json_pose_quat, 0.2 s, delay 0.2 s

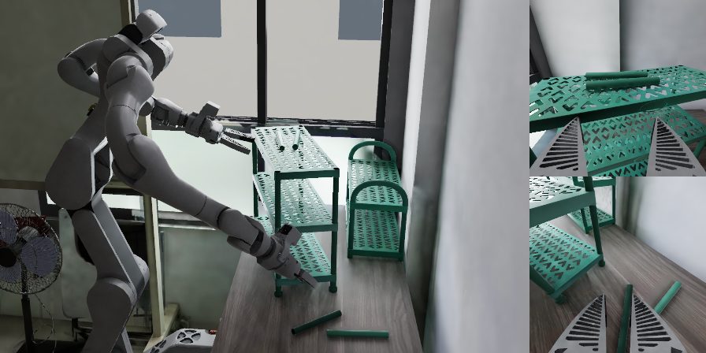R 512 -210 153, 47 54 -70, 77 -64 3, 41. L 287 263 420, 93 0 -36, -1 -100 -3, 118. Camera 538 -1770 1049, -9 94 -34, 100 10 0
{"right": {"position": [0.512, -0.210, 0.153], "rotation": [0.154, -0.832, -0.397, -0.356], "gripper": 0.041}, "left": {"position": [0.287, 0.263, 0.420], "rotation": [0.008, -0.824, 0.011, -0.566], "gripper": 0.118}}

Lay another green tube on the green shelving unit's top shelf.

{"right": {"position": [0.506, -0.245, 0.077], "rotation": [0.128, -0.870, -0.312, -0.360], "gripper": 0.042}}
